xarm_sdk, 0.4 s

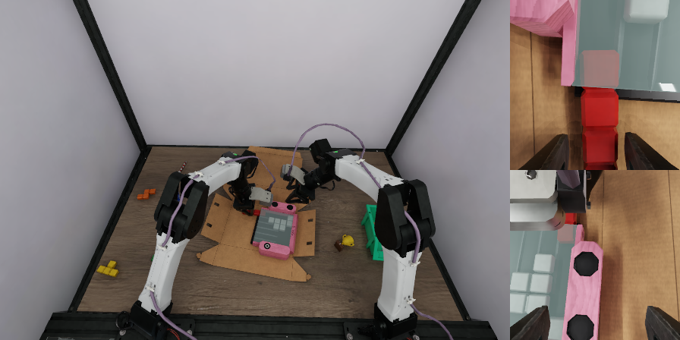R 406 -75 106, 7 62 -79, 99 -13 -2, 56. L 389 61 28, -6 -26 -96, -99 12 3, 32. Camera -130 48 804, 68 0 -73, 2 -100 1
right.set_servo_cartesian([405.6, -74.5, 105.8, -178.8, -38.2, 81.8])
right.set_gripper_position(536)
left.set_servo_cartesian([389.2, 60.7, 27.9, 178.2, -15.5, -96.4])
left.set_gripper_position(313)

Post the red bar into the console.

right.set_servo_cartesian([405.6, -74.4, 105.7, -178.6, -38.2, 81.6])
right.set_gripper_position(543)
left.set_servo_cartesian([392.7, 117.1, 23.8, 178.5, -14.0, -95.1])
left.set_gripper_position(307)
